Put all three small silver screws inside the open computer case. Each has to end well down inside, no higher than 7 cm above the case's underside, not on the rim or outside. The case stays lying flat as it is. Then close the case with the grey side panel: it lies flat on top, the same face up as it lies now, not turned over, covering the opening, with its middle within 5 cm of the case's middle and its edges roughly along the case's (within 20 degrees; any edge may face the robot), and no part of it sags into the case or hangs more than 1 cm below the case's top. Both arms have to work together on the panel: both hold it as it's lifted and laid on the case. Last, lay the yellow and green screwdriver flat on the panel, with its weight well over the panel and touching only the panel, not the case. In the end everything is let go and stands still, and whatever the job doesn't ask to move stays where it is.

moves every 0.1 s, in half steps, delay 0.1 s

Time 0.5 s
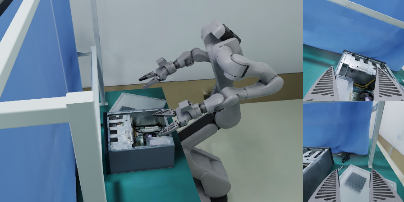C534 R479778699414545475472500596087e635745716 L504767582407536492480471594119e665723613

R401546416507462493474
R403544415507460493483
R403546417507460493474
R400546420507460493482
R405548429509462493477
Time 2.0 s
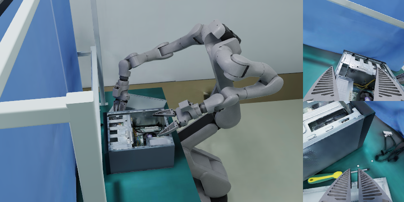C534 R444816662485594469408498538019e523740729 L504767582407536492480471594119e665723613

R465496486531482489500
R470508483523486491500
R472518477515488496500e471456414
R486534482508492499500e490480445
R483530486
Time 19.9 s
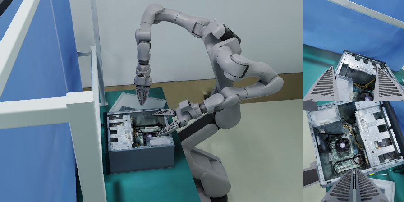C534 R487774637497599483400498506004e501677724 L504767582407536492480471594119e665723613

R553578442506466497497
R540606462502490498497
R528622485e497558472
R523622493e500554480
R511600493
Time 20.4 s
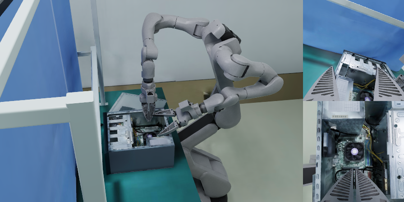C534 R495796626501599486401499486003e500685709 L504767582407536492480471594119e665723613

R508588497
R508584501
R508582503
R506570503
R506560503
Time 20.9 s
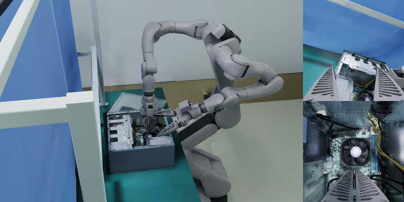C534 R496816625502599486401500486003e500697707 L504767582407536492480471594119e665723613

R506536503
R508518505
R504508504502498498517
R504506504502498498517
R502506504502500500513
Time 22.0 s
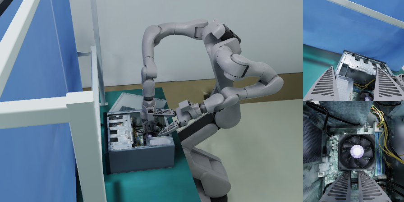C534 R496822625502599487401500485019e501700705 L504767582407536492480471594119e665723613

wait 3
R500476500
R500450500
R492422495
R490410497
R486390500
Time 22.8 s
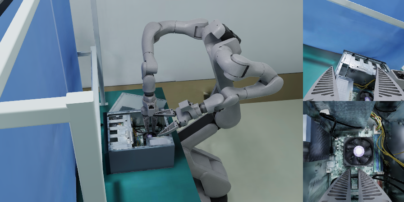C534 R498812626504599487401502486019e500694707 L504767582407536492480471594119e665723613

R486374502
R475366511
R466364520
R439390543498522504500
R412416565497542508500
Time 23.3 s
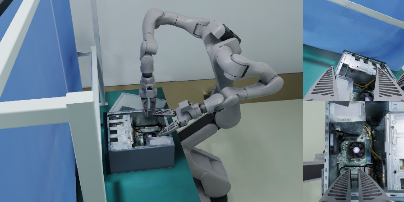C534 R495783630504599487401502488019e500677712 L504767582407536492480471594119e665723613

R398454583497550506500e516456574
R392478586495552506500e518464572
R384482582495552508500
R390486584495552506500
R390506580498556504500
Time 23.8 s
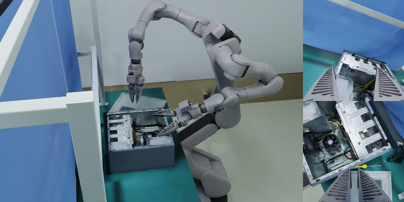C534 R471776651495599486405500531019e503670728 L504767582407536492480471594119e665723613

R387522574498560504500
R392548548495566506500e498524504
R398568531495568506500e491538487
R403584503497566506500
R415600490498564504500
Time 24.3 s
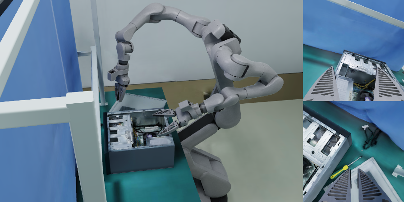C534 R446787665485598489437499578019e503678731 L504767582407536492480471594119e665723613

R424610479498562504500
R428614478498562502500
R444606482500550502500e502610426
R457594485500536502500e512606425
R479584490498520500500
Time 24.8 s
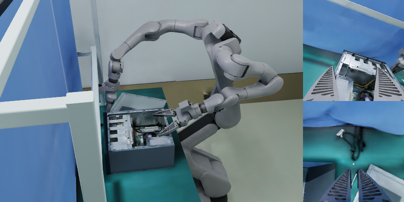C534 R427811661479598497483500599019e501699714 L504767582407536492480471594119e665723613

R489572493500506498500
R493554493
R499546494
R500526496e516528468
R504510496
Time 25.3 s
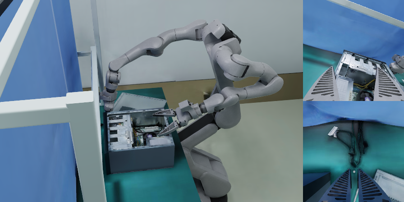C534 R424826660479598497490500599019e506715698 L504767582407536492480471594119e665723613

R497494492
R494494495e497498508
R496496498e497498510
R494494499
R492494501
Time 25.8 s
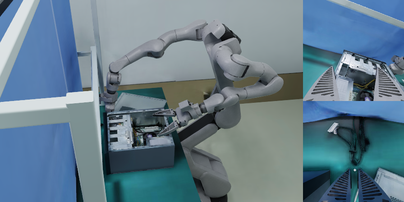C534 R425827660480598497489500599019e507716697 L504767582407536492480471594119e665723613

R496496500
hold
Re497498510
Re497498510
R498504500
R496508500
R498510498
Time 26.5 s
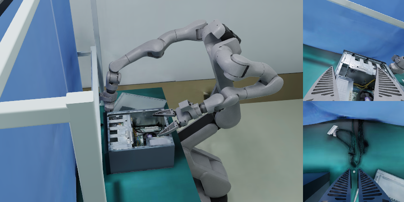C534 R423826660478598498489500599019e507716696 L504767582407536492480471594119e665723613

R502512498
R502514500
R502512500
R502510500
R500508498
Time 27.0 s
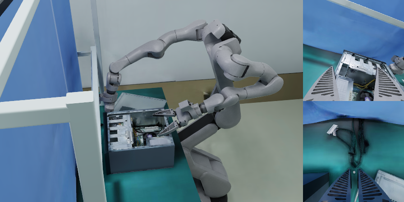C534 R423827660478598497489500599019e508717696 L504767582407536492480471594119e665723613

R500508500
R500508500
R500506500
R500504500
hold
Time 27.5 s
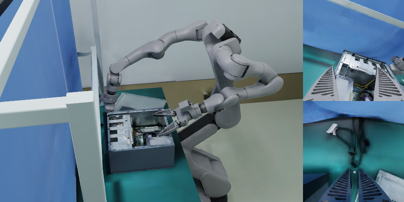C534 R424828660478598497489500599019e508718696 L504767582407536492480471594119e665723613

R498504500
R498504500
R500500500500500500500
hold
R502498500
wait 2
R500500500500500500480
R500500500500500500480
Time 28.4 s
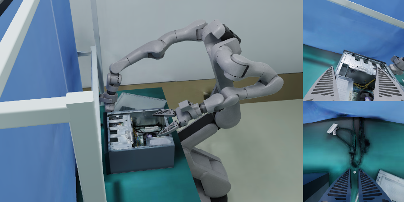C534 R424828660478598497489501599011e508718696 L504767582407536492480471594119e665723613

R502500500
R502500500
R500500502
R500498500
R500486500
R500476500
R498474502500500500499
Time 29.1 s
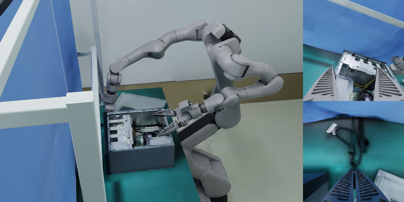C534 R424827660479598497489500599001e508718696 L504767582407536492480471594119e665723613

R524462501
R550442504e453388666
R555458496e445378689
R532460467495494508499e427352703
R518478464493494509499e413326702
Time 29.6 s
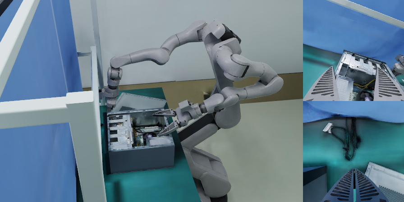C534 R428820663481598500491499600001e512724691 L504767582407536492480471594119e665723613

R511498491497498506499e404314707
R506500501497498506499e402310710
R506500501497498506499e402308710
R504500500497500506499e400308710
R504500500497500506499e400308710
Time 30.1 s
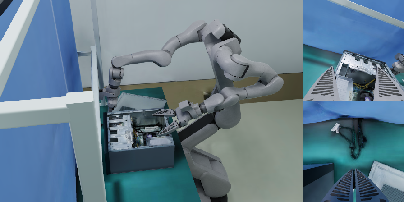C534 R430818660481598498489500599001e514726691 L504767582407536492480471594119e665723613

R504498502497500506499e400308710
R502498502497500506499e400308710
R502498502497500506499e400308710
R502498502497500506499e400308710
R502498502497500506499e400308710
R502498502497500506499e400308710
R502498502497500506499e400308710
R502498502497500506499e400308710
R502498502497500506499e400308710
R502498502497500506499e400308710
R502498502497500506499e400308710
R502498502497500506499e400308710
R502498502497500506499e400308710
R502498502497500506499e400308710
R502498502497500506499e400308710
R502498502497500506499e400308710
R502498502497500506499e400308710
R500500500500500500499e500498500
R502502504502498498499e496496502
R505506511e491488505
R502502514504498496499e487484507
R506506519507496493499e481472508
R504502523507494493499e479466510
R504496523507492495499e478466514
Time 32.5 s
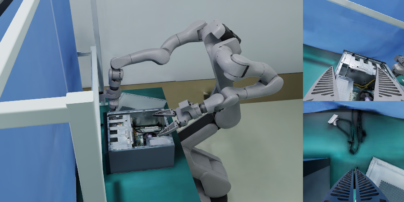C534 R433821663486599502486496599001e512723692 L504767582407536492480471594119e665723613

R507496523507490493499e478464516
R514494522507490493499e476456515
R512486519507488493499e475452523
R523486515507484491499e476444515
R521480512505482492499e476440517
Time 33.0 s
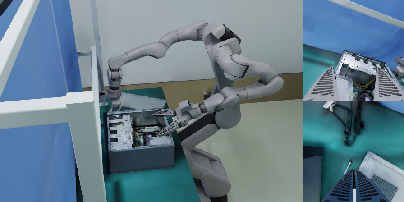C534 R439822669494600508475491596001e506713696 L504767582407536492480471594119e665723613

R525474511507480493499e480440518
R535470496505476492499e482436520
R542472487503474492499e478418534
R537456492502470496499e478420552
R532438487500464498499e481420558
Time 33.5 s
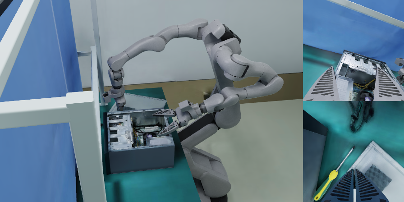C534 R449819672502599513458489590001e502699697 L504767582407536492480471594119e665723613

R529426477496458500499e486412549
R532436485498464500499e494418540
R536444484498466500499e499426530
R539442476496466502499e503428527
R539440476496466504499e505430529
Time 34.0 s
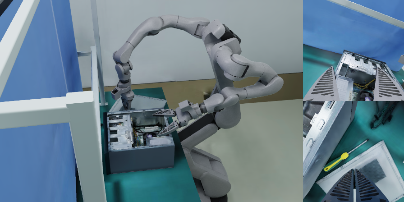C534 R461806669501599513431491572001e500681707 L504767582407536492480471594119e665723613

R539438476496464504499e509434527
R539440476496464504499e511438523
R539442476495464506499e513440524
R539446476495466508499e514444522
R537448478495468506499e516448522
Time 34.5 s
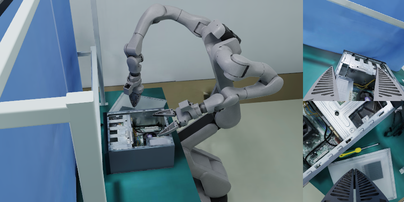C534 R473794664495599511412491547001e502666713 L504767582407536492480471594119e665723613

R532452481495470506499e516454518
R530456483495472506499e516458518
R528462483495476508499e514464516
R524468485497480506499e513470513
R515472488497482506499e511476509
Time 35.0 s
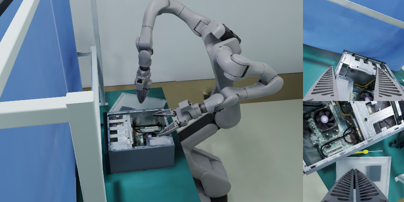C534 R483785661490599507404489524001e505657718 L504767582407536492480471594119e665723613

R509478491498486504499e509482509
R503484490498492504499e505488507
R497490492e504494502
R495494491
R495494491
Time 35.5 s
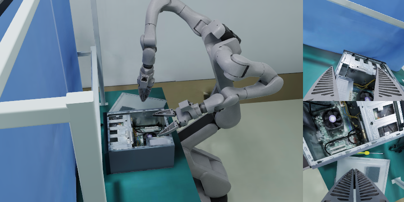C534 R486782661488599506402487517001e507654719 L504767582407536492480471594119e665723613

R495494491
R495494491
R497496494
R498498496
hold
hold
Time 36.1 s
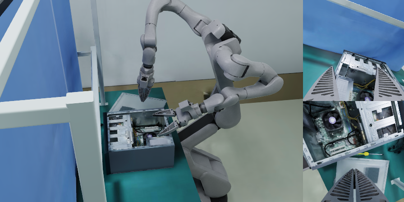C534 R485781660487599505402486517001e507654719 L504767582407536492480471594119e665723613

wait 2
R511494477496494496499
R521488454493486493499
R534482427489476491499
R549478407485468486499
R554502399484464484499
R553528401484464482499
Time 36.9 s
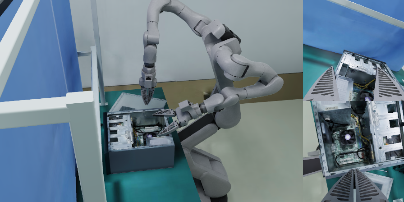C534 R492776641494600492400494498001e506656716 L504767582407536492480471594119e665723613

R544570427489480487499
R529602453496494496499
R521620476
R522622486
R515606494
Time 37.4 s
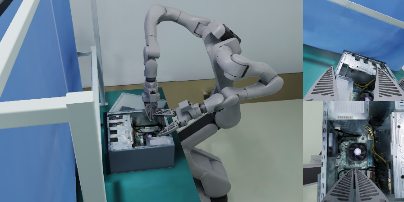C534 R499795626501599485401499485001e501670708 L504767582407536492480471594119e665723613

R512590497
R508584501
R508582503
R508570503
R508560503
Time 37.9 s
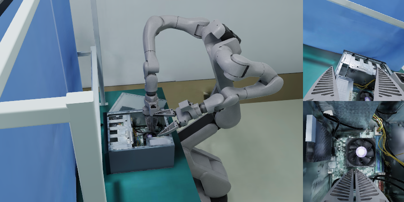C534 R500816625502599485401499485001e500684704 L504767582407536492480471594119e665723613

R506536505
R506518505
R502508504502500498519
R501506506502500498519
R501506508502500500513
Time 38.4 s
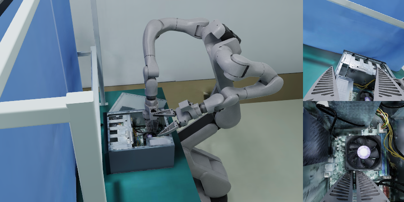C534 R500821625502599485401500486012e500689702 L504767582407536492480471594119e665723613

R501506508
R503506506
R502504504
R500502504
hold
